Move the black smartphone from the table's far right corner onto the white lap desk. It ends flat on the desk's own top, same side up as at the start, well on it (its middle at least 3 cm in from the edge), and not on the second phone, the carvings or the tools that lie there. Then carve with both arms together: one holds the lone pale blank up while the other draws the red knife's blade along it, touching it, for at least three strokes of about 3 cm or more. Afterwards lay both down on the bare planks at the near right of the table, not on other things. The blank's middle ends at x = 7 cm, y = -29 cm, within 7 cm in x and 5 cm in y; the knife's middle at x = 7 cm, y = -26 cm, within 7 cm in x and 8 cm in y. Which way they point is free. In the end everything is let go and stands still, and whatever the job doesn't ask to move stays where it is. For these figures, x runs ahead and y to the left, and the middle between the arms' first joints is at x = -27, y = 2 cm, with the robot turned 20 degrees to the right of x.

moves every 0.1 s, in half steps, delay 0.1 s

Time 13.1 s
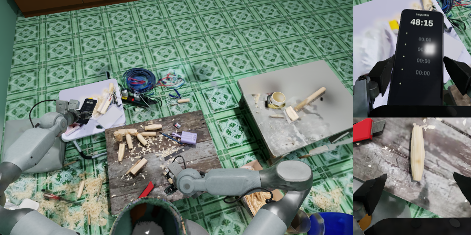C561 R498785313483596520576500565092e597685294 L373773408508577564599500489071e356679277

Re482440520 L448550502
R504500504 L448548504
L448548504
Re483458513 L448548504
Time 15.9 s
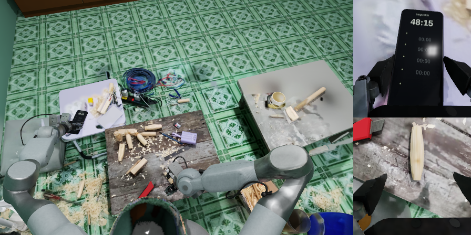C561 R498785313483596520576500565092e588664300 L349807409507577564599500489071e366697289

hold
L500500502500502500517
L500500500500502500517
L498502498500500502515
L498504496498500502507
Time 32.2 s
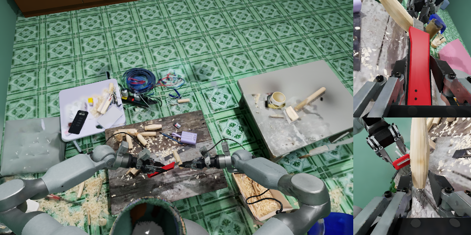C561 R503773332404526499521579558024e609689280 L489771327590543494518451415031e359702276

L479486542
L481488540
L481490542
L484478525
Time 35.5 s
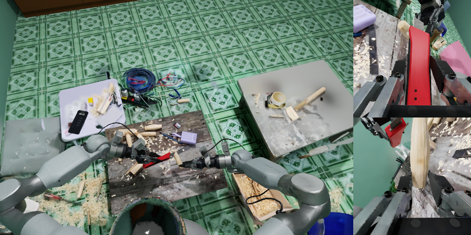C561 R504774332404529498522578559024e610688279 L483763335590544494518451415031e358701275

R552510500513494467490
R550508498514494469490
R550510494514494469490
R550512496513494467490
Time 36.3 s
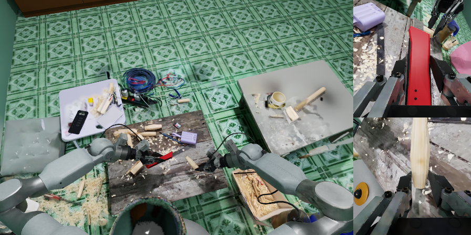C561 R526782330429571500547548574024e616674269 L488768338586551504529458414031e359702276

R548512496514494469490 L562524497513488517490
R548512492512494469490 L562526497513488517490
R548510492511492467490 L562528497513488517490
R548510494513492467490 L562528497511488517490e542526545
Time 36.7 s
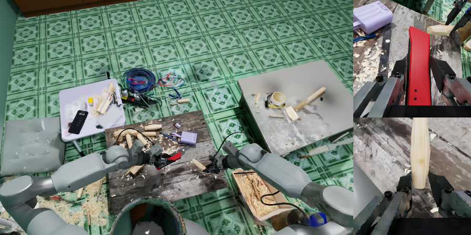C561 R537785329449586504553528580024e618669266 L499775340576561519544472415031e364708282

R544512494514494469490 L562528497511488517490e550526550
R542514493512494469490 L560528501513488517490
R535516491510494471490e485464517 L558530499514488519490
R532518493510494473490e480458526 L556534499514486519490
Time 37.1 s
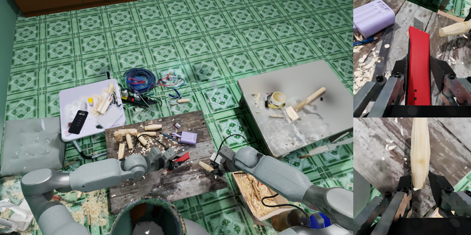C561 R547788329470595511554507584024e618666264 L510782341564569534556487419031e374714291

R517510493505494486490 L538518495509492509490e549510540
R507524493 L526524496504496506490e535494533
R508536499e484492527 L519526510507496507490
R512542497e479488534 L524530502504498506490
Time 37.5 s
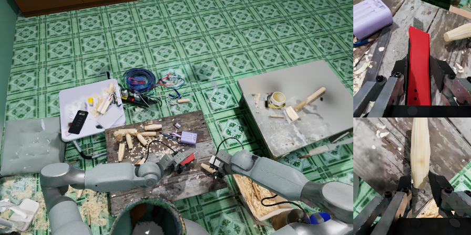C561 R550792328478597513551500586024e615661268 L517787341556571542562497422031e385718298

R512524499 L512518505
R506508503 L506518503e513488517
R502502502 L502518504e509484517
Re483476517 L500518504
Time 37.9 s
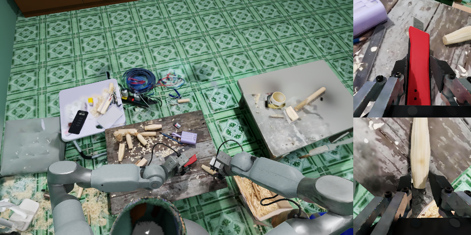C561 R551796328478597513551500586024e612660272 L519792341555572543563499422031e389719300

Re478470522 L502514502
R506498502 L504512502
L504516500
L504514502e509494509
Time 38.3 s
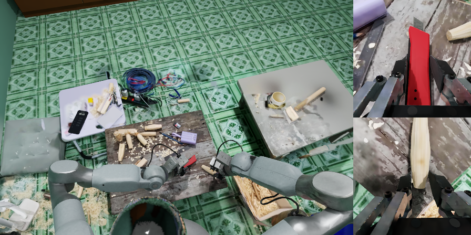C561 R551796328479597513551500586024e610657274 L519795341554572543563499422031e390719301

Re480474520 L504512502e509492511
Re480474520 L502504504
R504500502 L502498504
L504496504
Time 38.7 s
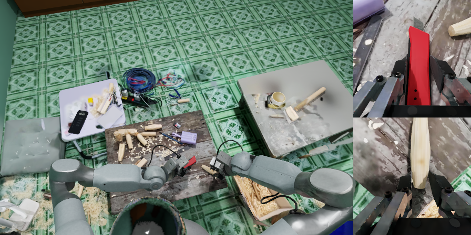C561 R551796328479597513551500586024e608655276 L519797341554572543563499422031e390718302

L502498502
L502498502
L502498502
hold
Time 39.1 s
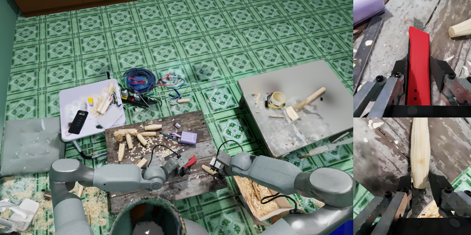C561 R551796328478597513552500586024e608654276 L519797341554572543563499422031e390718302

hold
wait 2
R500500500500500500527 L500500500500500500524
R500500500500500500527 L500500500500500500524
R500500500500500500523 L500500500500500500522
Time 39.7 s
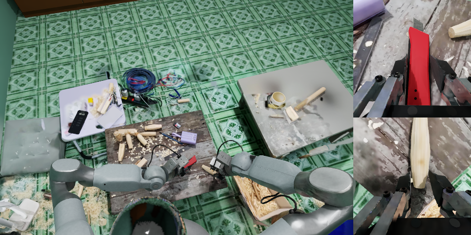C561 R551796328478597513552500586034e608654276 L520797342555572543563499422039e391718302

R500500500500500500508 L500500500500500500509
hold
hold
hold
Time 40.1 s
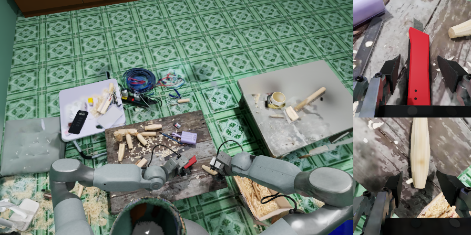C561 R551796328478597513552500586049e608653275 L520797342555572543563499422054e390718302

hold
R508458495 L487458491
R515414493 L474414482
R513392493 L472386480
R513394489 L474388474
R507440491e497456462 L485434483
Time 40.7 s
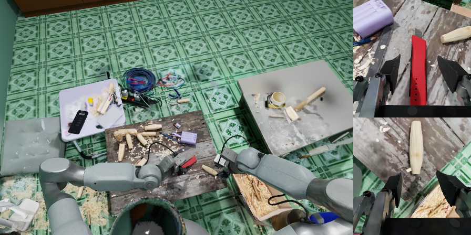C561 R554780327479597513552500586049e611646266 L514781339554572543563499423054e384712301

R500482498e490474495 L497476492
R502502494 L498500496
R498500496
hold
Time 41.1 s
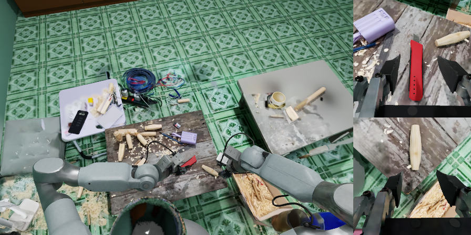C561 R555775326479597513552500586049e610641262 L513775337555572543563499422054e382709300

R498500496
hold
hold
hold
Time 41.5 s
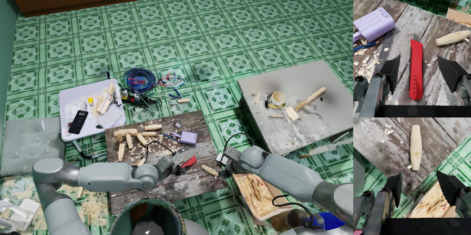C561 R555775326479597513552500586049e610641262 L513775337555572543563499422054e381709300

hold
hold
hold
hold
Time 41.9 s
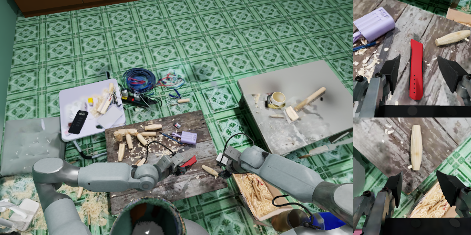C561 R555775326478597513552500586049e610641262 L513775337555572543563499422054e381709300

hold
hold
hold
hold
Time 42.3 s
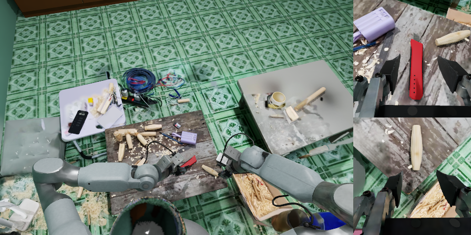C561 R555775326478597513552500586049e610641262 L513775337555572543563499422054e381709300

hold
hold
hold
hold
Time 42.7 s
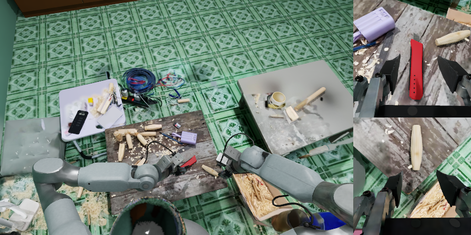C561 R555775326478597513552500586049e610641262 L513775337555572543563499422054e381709300

done
